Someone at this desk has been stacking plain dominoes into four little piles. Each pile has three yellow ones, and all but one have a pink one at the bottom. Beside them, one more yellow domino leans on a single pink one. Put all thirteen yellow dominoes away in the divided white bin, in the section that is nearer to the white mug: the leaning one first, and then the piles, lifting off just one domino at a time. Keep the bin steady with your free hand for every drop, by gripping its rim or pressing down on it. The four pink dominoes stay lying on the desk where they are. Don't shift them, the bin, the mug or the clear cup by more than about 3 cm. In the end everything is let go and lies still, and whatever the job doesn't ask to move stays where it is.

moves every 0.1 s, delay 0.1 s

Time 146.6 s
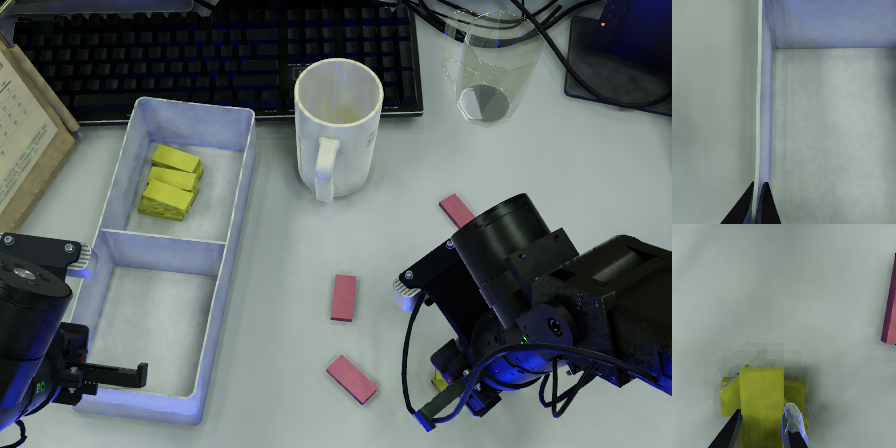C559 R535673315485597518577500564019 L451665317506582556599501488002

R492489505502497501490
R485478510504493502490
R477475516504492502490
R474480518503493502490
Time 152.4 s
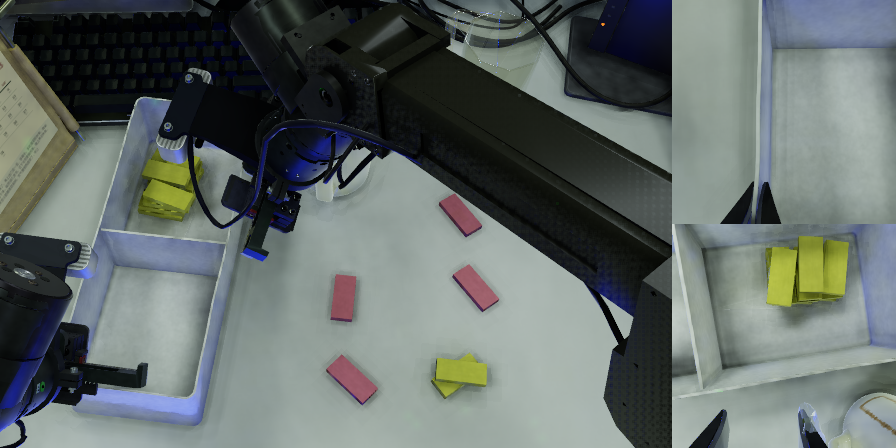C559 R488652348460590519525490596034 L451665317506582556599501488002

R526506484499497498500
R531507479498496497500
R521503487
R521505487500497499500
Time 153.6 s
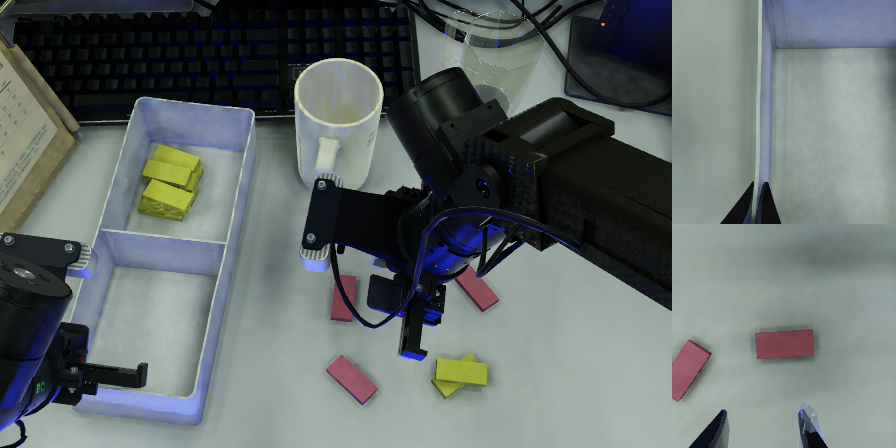C559 R516660329467594511515494599034 L451665317506582556599501488002

R526512481496497497500
R531514477495497496500
R523510484497498497500
R520511484497497497500
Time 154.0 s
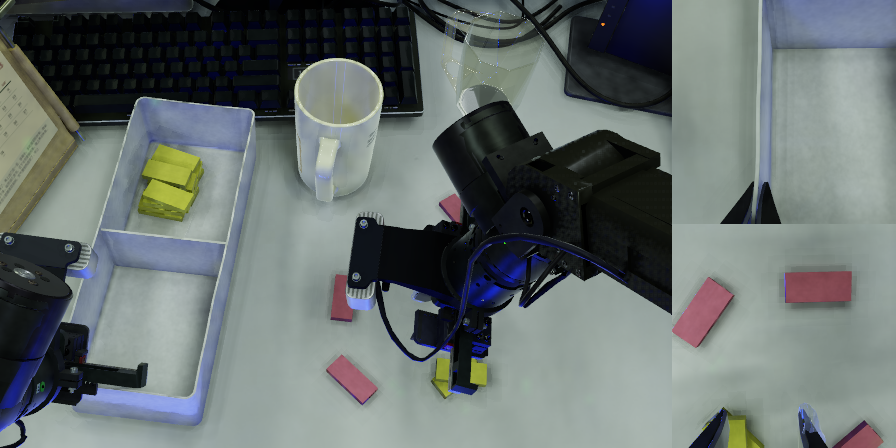C559 R526663323471595506512497599034 L451665317506582556599501488002

R520513485497497497500
R521514485496497496500
R517511487497498497500
R514509489497498498500
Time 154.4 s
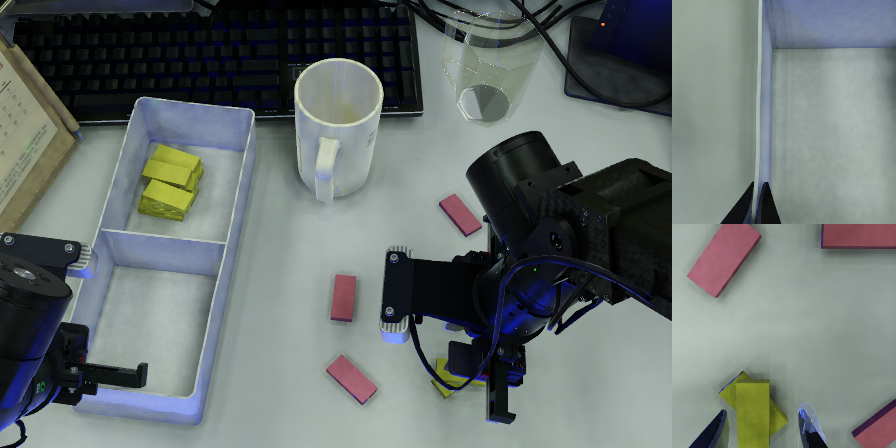C559 R532668317473596503509500600034 L451665317506582556599501488002

R510507493498499498500
R505508496
R503509497
R502510498
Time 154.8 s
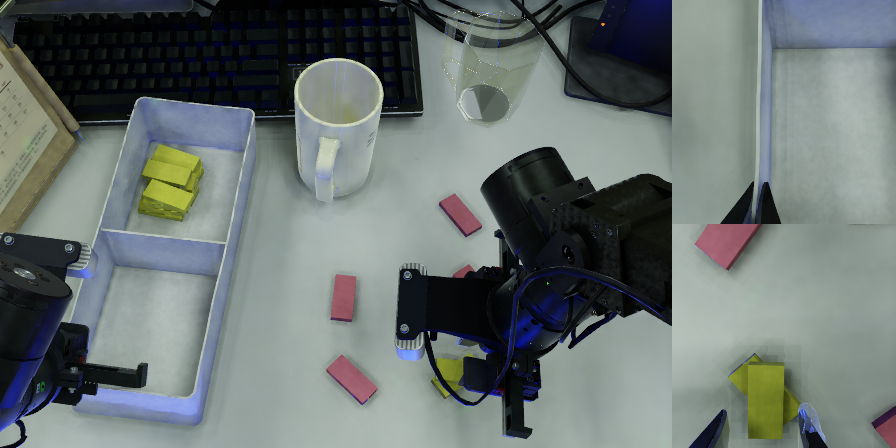C559 R535670315474597501507501600034 L451665317506582556599501488002

R502511499
R502510499
R503509498
R503509498
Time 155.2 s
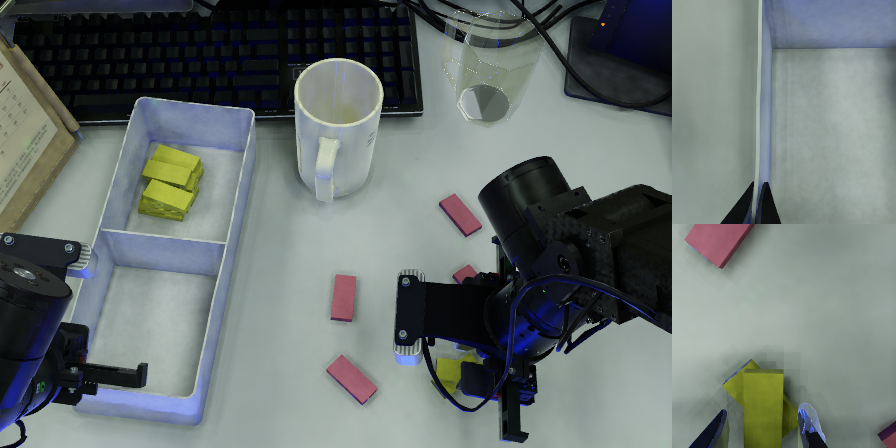C559 R535673316474597502507500600034 L451665317506582556599501488002

R503507498
R502505498
R502503498
R503503497
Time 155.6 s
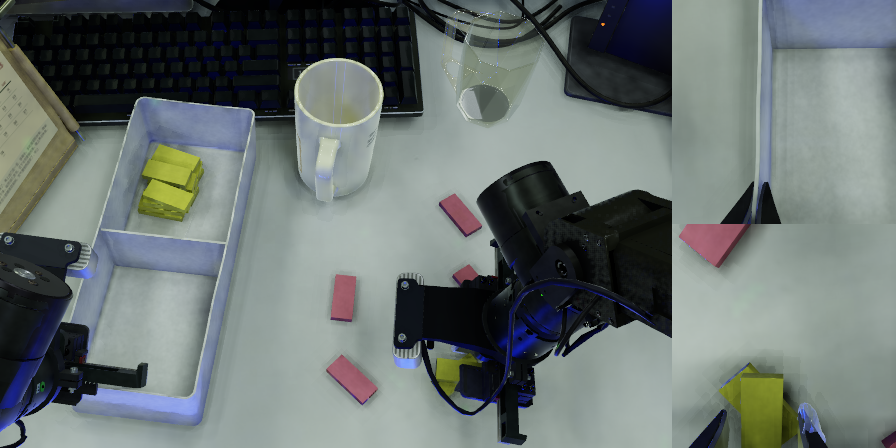C559 R535674316474597502507500600034 L451665317506582556599501488002

R503503497
R503503497
R502502498
R502502498
hold
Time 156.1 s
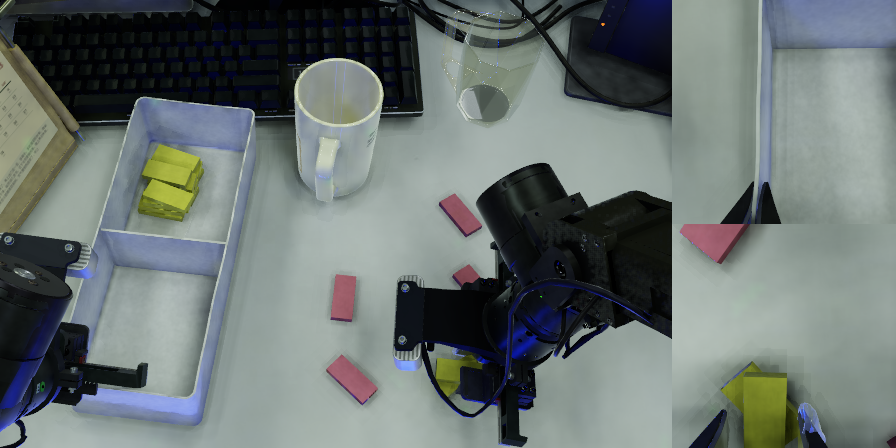C559 R535674315475597501507501600034 L451665317506582556599501488002

hold
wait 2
R500500500500500500476
R500500500500500500476
R500500500500500500486
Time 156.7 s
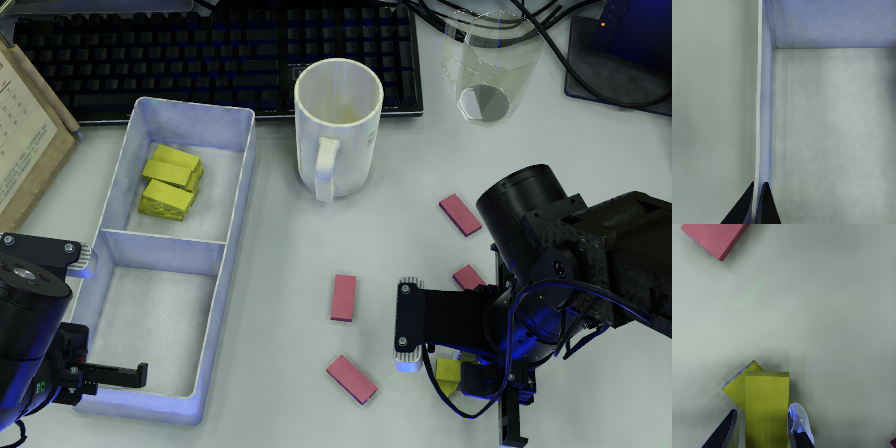C559 R536675315475597500507501600021 L451665317506582556599501488002

R500500500500500500491
R500500500500500500491
R500500500500500500491
R495486504501501502490
R491473507503503504490
R476463518504504506490
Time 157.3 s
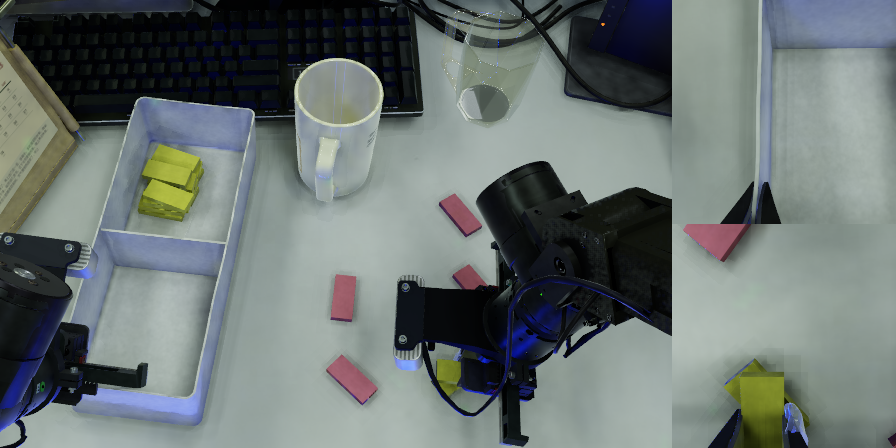C559 R535672316475597501508501600019 L451665317506582556599501488002

R464461526504505507490
R462471526502505506490
R468481522501505505490
R470485520501504504490
